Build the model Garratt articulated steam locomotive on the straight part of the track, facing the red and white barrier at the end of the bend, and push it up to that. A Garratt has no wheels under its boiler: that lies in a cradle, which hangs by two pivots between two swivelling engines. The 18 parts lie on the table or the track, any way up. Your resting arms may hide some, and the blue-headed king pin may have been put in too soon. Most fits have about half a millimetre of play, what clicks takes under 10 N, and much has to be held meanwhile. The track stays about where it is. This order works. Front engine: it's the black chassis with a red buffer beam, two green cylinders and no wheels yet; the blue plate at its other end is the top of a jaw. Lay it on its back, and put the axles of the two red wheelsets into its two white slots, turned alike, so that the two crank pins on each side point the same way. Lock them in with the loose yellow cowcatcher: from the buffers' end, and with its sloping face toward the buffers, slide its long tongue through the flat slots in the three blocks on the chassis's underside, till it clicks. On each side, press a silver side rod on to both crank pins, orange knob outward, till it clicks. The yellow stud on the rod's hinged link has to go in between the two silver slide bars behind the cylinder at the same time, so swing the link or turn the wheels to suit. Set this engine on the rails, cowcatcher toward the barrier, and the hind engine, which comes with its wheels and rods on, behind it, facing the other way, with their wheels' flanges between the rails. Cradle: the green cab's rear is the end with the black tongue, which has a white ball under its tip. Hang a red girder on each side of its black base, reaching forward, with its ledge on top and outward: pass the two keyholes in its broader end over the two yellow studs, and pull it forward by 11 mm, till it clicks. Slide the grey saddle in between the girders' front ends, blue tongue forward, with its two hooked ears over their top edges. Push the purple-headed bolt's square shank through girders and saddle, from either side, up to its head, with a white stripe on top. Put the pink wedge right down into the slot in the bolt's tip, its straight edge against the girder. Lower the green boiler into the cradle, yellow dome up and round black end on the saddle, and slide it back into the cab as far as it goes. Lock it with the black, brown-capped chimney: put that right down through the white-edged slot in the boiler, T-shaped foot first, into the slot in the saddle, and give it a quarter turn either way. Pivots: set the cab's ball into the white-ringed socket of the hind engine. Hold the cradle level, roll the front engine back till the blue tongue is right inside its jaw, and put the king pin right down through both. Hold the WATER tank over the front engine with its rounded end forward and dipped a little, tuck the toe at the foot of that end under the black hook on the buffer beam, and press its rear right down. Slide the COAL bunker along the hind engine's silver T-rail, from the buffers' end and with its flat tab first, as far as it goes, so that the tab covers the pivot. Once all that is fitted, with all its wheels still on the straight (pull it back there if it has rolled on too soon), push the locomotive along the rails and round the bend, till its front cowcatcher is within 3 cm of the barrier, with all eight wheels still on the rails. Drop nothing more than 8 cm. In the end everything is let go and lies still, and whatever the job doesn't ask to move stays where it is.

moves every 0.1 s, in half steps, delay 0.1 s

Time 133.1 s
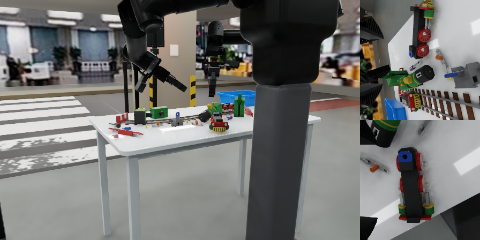C513 R540550582493597478484478404099e609468596 L505536572573556539462485591067e475463471

R504500524507540491500
R501498518506542492500
R502500514505544491500e531492519
R500498510505538491500e525490517
